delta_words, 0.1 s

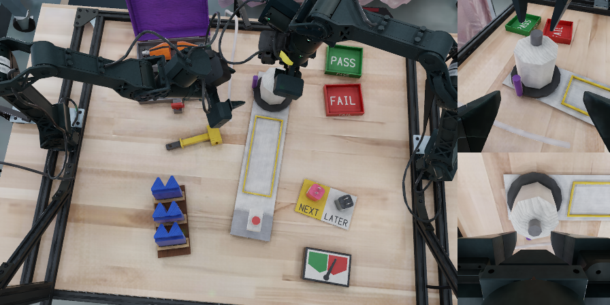R 129 830 424, -21 98 4, -17 0 -99, 42. L 19 848 389, 79 57 23, 28 0 -96, 79. Camera 964, 0 97 26, 100 0 0

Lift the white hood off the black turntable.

R left 1 down 5 ccw 1 close 1 L right 0 tipaway 0 open 1
